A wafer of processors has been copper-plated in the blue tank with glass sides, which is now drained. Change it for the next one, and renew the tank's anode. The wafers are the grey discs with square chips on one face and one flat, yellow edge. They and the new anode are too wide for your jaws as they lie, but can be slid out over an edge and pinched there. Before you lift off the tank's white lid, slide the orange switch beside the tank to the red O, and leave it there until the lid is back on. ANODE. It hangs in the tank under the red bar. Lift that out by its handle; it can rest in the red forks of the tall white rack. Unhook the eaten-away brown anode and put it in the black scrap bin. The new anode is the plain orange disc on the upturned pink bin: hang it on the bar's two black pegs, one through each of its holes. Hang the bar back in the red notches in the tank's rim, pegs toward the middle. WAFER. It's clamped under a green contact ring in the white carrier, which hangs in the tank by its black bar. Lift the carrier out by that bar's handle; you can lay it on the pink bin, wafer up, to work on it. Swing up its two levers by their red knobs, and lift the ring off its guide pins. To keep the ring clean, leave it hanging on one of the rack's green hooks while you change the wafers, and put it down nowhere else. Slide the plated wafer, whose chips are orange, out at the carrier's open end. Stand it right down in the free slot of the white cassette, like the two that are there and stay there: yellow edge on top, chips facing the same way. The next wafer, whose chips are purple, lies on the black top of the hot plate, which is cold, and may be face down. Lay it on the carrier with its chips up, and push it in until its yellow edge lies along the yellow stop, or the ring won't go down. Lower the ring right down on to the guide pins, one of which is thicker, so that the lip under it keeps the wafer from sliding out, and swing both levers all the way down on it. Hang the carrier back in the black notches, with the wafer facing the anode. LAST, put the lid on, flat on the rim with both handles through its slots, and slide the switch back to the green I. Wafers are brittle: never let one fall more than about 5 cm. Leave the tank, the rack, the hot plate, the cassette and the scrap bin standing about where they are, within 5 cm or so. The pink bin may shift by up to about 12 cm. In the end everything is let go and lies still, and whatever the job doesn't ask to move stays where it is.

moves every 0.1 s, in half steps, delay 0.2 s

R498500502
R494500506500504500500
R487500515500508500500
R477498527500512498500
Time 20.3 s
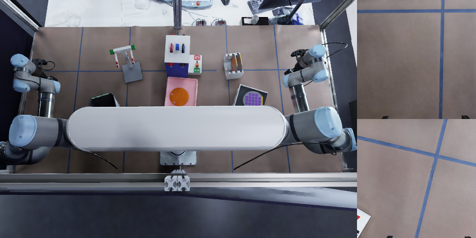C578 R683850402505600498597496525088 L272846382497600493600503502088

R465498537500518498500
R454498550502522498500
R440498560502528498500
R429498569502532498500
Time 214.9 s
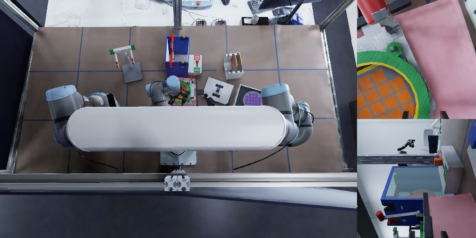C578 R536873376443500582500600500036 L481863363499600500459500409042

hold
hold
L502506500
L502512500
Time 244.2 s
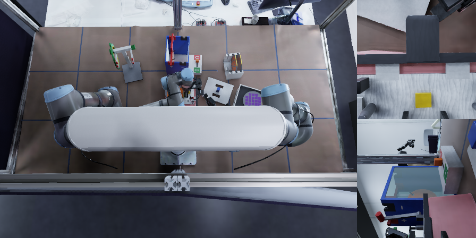C578 R536873376443500582500600500036 L501874379500600500499500400042

L470498503
L470496503
L470496503
L470496503
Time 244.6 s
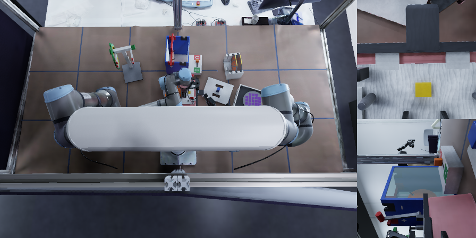C578 R536873376443500582500600500036 L498874379500600500499500400042

L470498503
L470498501
L470498501
L470498501
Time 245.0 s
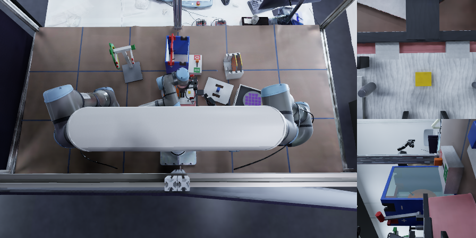C578 R536873376443500582500600500036 L495874379500600500499500400042

L476498503
L484498503
L490498502
L494496502
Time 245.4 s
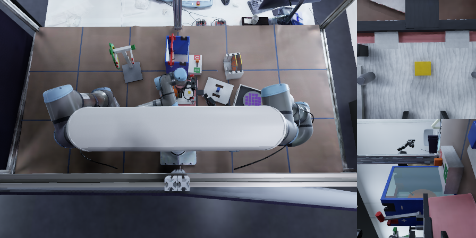C578 R536873376443500582500600500036 L491874379500600500499500400042

L496496502
L504494502
L510490502
L512480502
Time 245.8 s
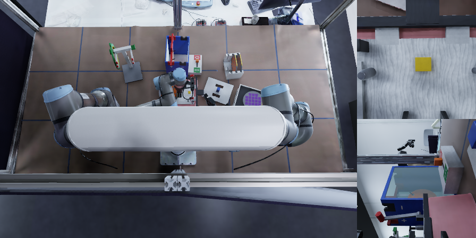C578 R536873376443500582500600500036 L490873380500600500499500400042

L512468502
L512460500
L510458500
L508468500
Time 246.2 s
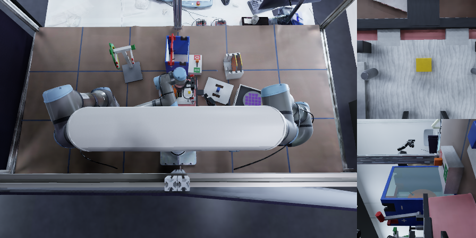C578 R536873376443500582500600500036 L491872380500600500500500400042

L506478500
L506488500
L506492500
L506496500
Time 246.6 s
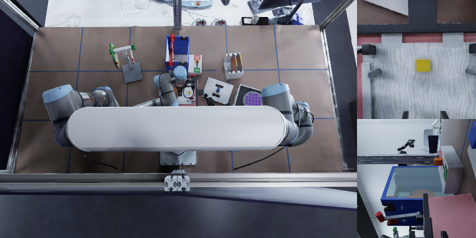C578 R536873376443500582500600500036 L491868380500600500500500400042

L504498500
hold
hold
hold
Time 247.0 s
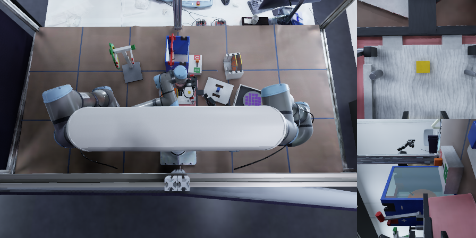C578 R536873376443500582500600500036 L492867380500600500499500400042

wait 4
L480492503
L432468509
L366432513
L304394514
L262368505
L306388500
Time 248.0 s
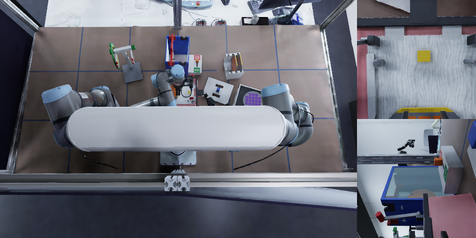C578 R536873376443500582500600500036 L485864381500600500499500400042

L313390489
L355412486
L397436486
L434458491
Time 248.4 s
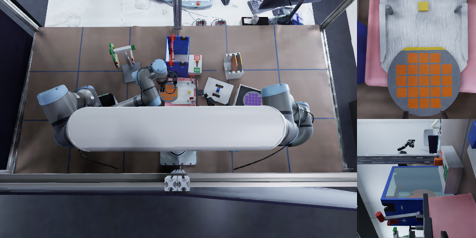C578 R536873376443500582500600500036 L461850381500600500499500400042

L464476493
L482488497
L490494498
L496496500
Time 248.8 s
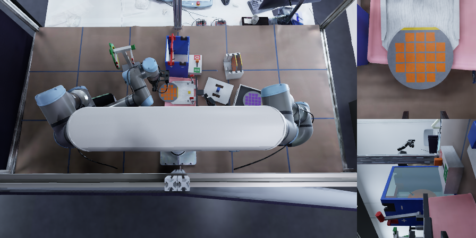C578 R536873376443500582500600500036 L451844380500600500499500400042

hold
hold
hold
hold
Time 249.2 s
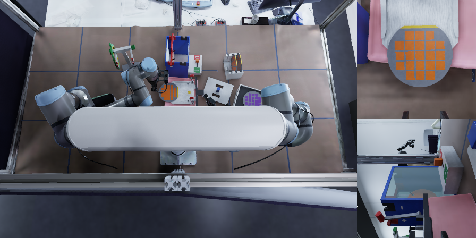C578 R536873376443500582500600500036 L450843380500600500499500400042

hold
L498502500
L492510502504502504500
L480520505506504508500
L464534509511510516500
L448548510513516524500
L431558515517522531500
L413566517520528539500
L399572520522534545500
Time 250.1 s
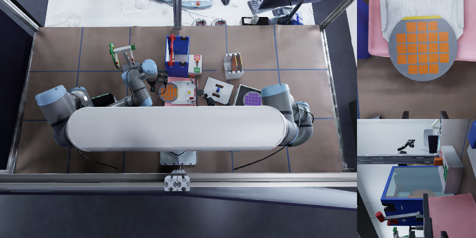C578 R536873376443500582500600500036 L446847381495600504496504400042

L387572522524540553500
L377570525524546559500
L373564527525554567500
L371554529525560573500
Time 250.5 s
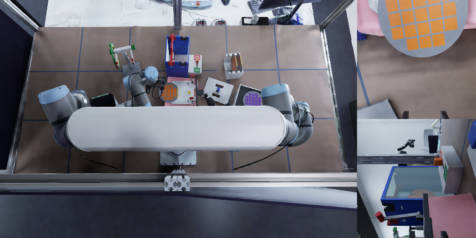C578 R536873376443500582500600500036 L435855384478596515482511402042

L373540531525566579500
L381526533525572583500
L393512532523578587500
L409500532522582591500
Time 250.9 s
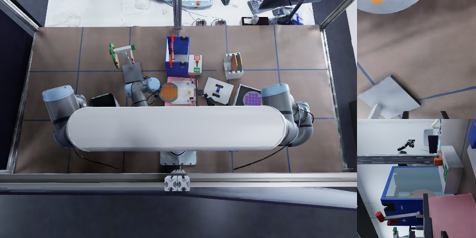C578 R536873376443500582500600500036 L419861387457584532456512411042

L431488529520586595500
L455478526520588597500
L481470519520590597500
L506466512520592597500
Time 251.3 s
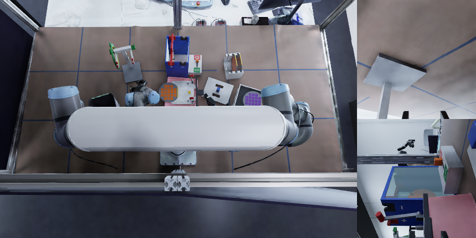C578 R536873376443500582500600500036 L407862391444561556428497431042

L532464501518592597500
L556466490518592597500
L577470475520592595500
L595476460520590591500
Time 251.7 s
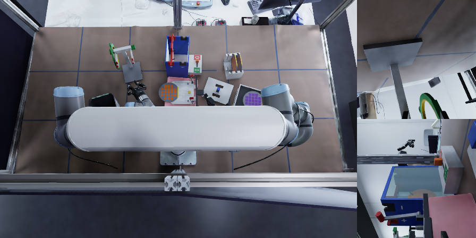C578 R536873376443500582500600500036 L406858393451534580414469460042

L606484446519588587500
L614492434521584581500
L615498421521582575500
L613504414521576569500
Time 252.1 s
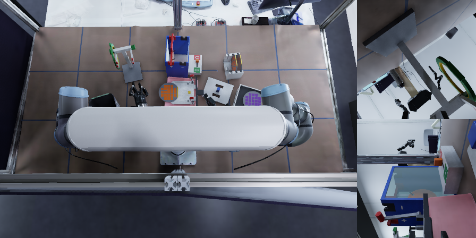C578 R536873376443500582500600500036 L416854390476512596422438488042

L607510408518570561500
L599514408518564553500
L585514411516556545500
L571514419513548538500
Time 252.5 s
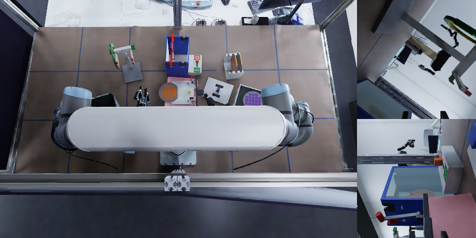C578 R536873376443500582500600500036 L429854381506501600442418504042

L557514432511538530500
L540512448509528522500
L527508465507518514500
L515506479504510508500
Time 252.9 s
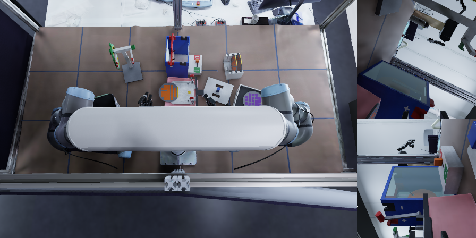C578 R536873376443500582500600500036 L438855372526498596458410509042

L508504488502506504500
L504504492
L502504496
L500504496
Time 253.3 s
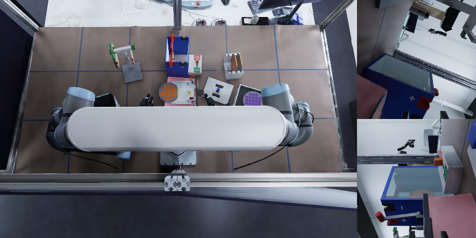C578 R536873376443500582500600500036 L441856369532497595463408509042

hold
hold
hold
L508504502502504506500
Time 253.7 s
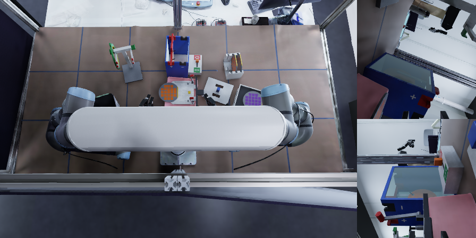C578 R536873376443500582500600500036 L441856368533497595463408510042

L530522503511516520500
L554552500522534539500
L574582499528548557500
L580606493529554565500
L568604491524548559500
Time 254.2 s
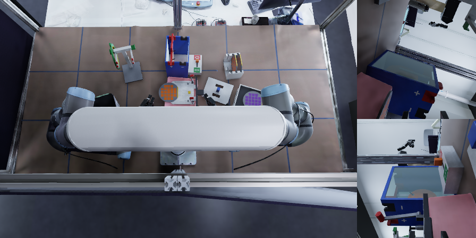C578 R536873376443500582500600500036 L444859368539496592471405508042

L548580492516536543500
L528552497509522528500
L514528499505512514500
L508512502502506508500
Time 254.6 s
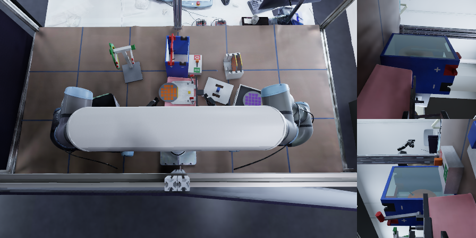C578 R536873376443500582500600500036 L452870367557498582495400501042

L504504502
hold
hold
hold
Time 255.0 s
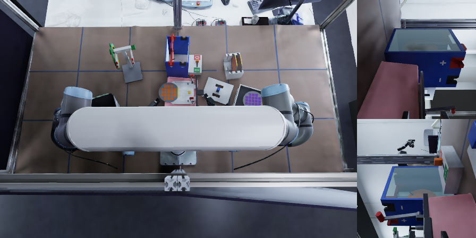C578 R536873376443500582500600500036 L453873366560500580500400500042

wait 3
L513500516
L536500547
L547500564
L540502556
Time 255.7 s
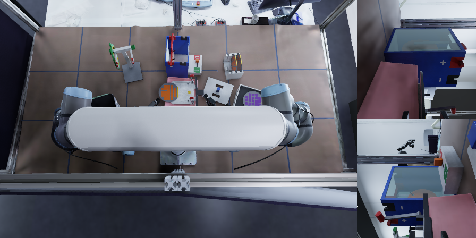C578 R536873376443500582500600500036 L454873367560500580500400500042

L530502541
L517502523
L508502512
L504502506
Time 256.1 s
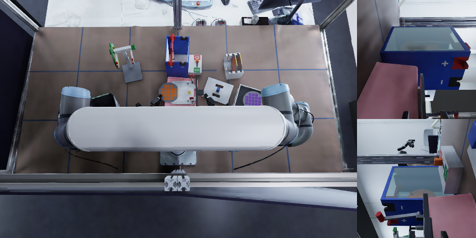C578 R536873376443500582500600500036 L459873374560500580500400500042

hold
hold
hold
hold
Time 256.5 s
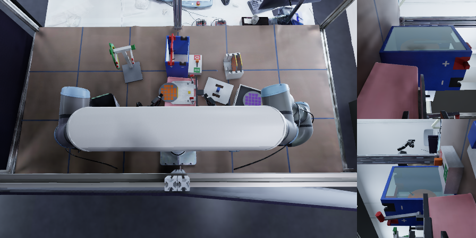C578 R536873376443500582500600500036 L460873375560500580500400500042

L498500498500500500460
L498500498500500500460
L498500498500500500460
hold
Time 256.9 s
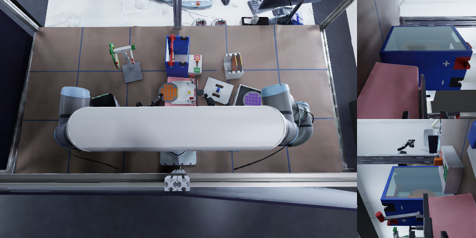C578 R536873376443500582500600500036 L460873375560500580500400500042

L500498498500500500467
L500498498500500498481
L502498498500500498495
L502498500500500498495
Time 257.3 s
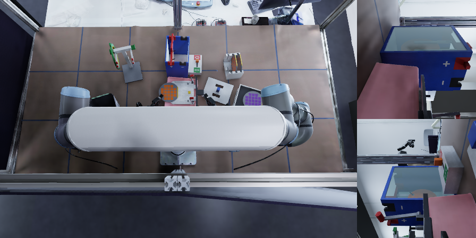C578 R536873376443500582500600500036 L459873375560500580500400500005

L502488500500500500495
L500476500
L500466500
L498458500
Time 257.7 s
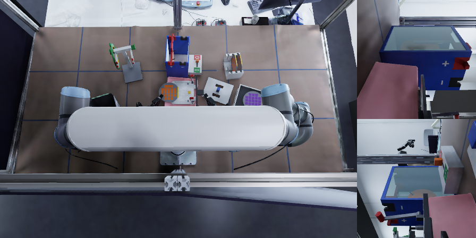C578 R536873376443500582500600500036 L459872375560500580499400500005

L498454500
L498454500
L498466500
L498478502
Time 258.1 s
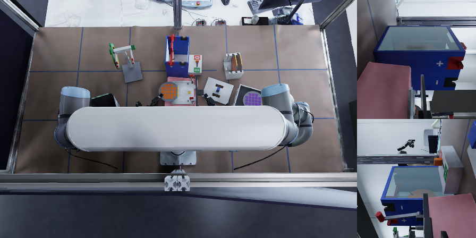C578 R536873376443500582500600500036 L459868375560500580500400500005

L498488502
L500494502
hold
hold
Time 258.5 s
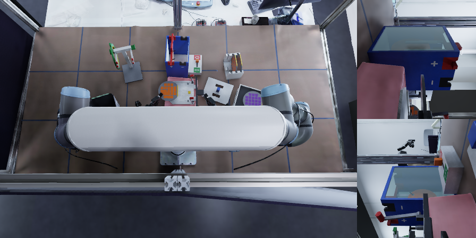C578 R536873376443500582500600500036 L459864375560500580500400500005

hold
hold
L523438513508506496495
L561294534529522485495
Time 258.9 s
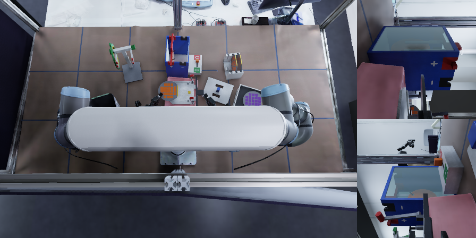C578 R536873376443500582500600500036 L459864375560500580500400500005

L559298532529520485495
L573176533551532478495
L553238522543524482495
L535300513534518487495
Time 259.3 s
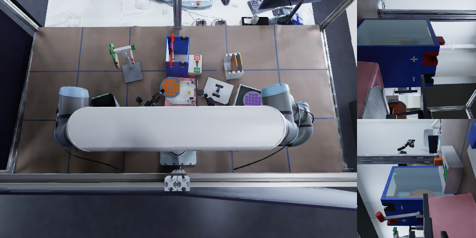C578 R536873376443500582500600500036 L464849378565492576496400493005

L524308503534516489495
L512368500524510493495
L508404498518508495495
L504444498510504498495
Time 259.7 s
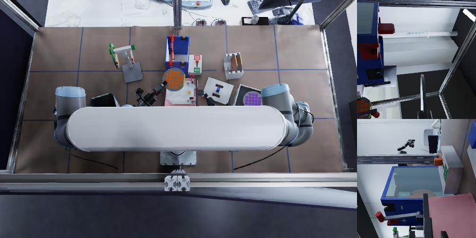C578 R536873376443500582500600500036 L470820380570476567488403478005

L502472500
L500488500
L500494500
hold
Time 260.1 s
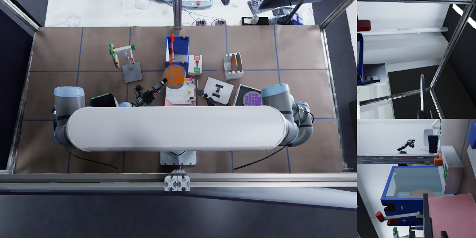C578 R536873376443500582500600500036 L471811380571471564486405473005

hold
hold
hold
hold
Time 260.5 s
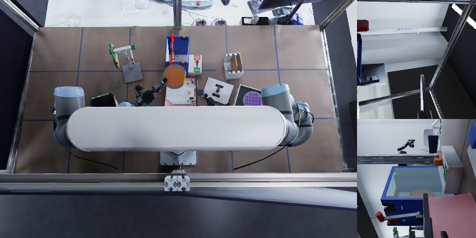C578 R536873376443500582500600500036 L471811380571471564486405472005

R506484512502496498500
R525450537506488494500
R553406564507476486500
R579370579509468478500
R595360576505466474500
R590378559503470474500
R567414537501480480500
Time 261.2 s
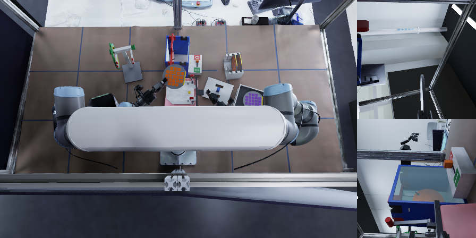C578 R540864382437500577505600504036 L470811380571471564486405472005

R543446520500488488500
R524472509500494494500
R512486506
R506492502
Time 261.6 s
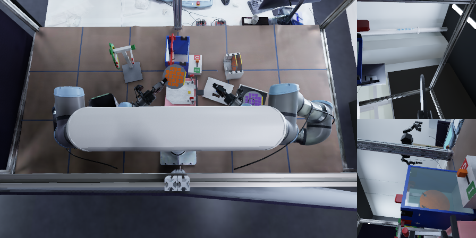C578 R549852387430506571514599506036 L471811380571471564486405472005

R504496502
hold
hold
hold
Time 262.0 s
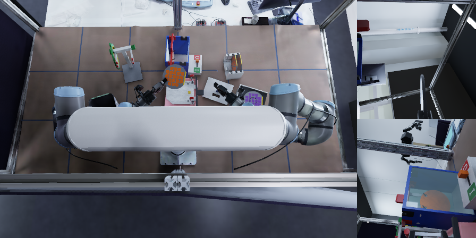C578 R550851388429506570514599506036 L471811380571471564486405472005

hold
R488496500500498500500
R462482499502492500500
R422460499502482498500
R378432499506470498500
R342404496508460496500
R319378489510450494500
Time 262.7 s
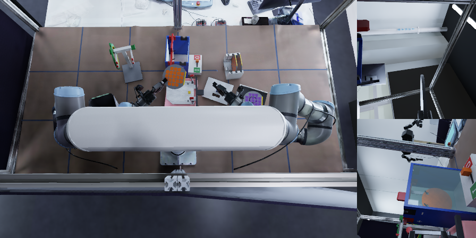C578 R546849388427506568514599506036 L471811380571471564486405472005

R311354481512444492500
R317340473514438489500
R334332464516438487500
R358334457516440487500
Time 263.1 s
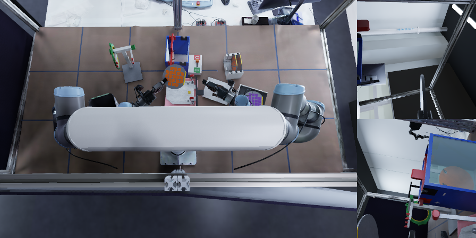C578 R526836387415506553515598513036 L471811380571471564486405472005

R388348454516446487500
R416370455514454489500
R444402462510466492500
R467436473508478494500
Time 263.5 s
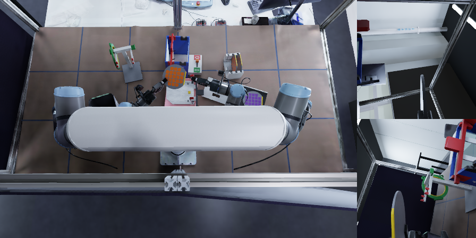C578 R508816383405508531515596522036 L471811380571471564486405472005

R481462485504486496500
R490480492502494498500
R494490496
R496494498
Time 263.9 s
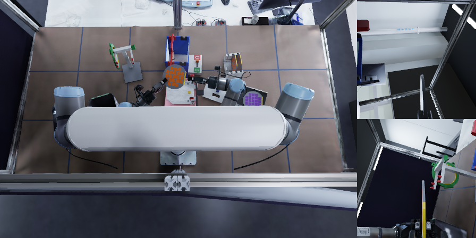C578 R503807379403510520515595527036 L471811380571471564486405472005

hold
hold
hold
hold
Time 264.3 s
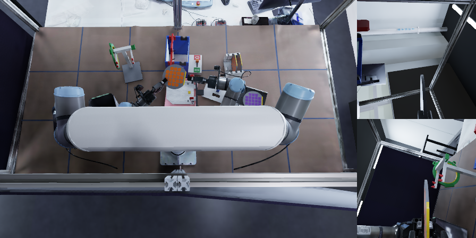C578 R502806379402510520515595527036 L471811380571471564486405472005

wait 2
R484506505
R452510510
R434512513
R440514510
R456510508
R474508505
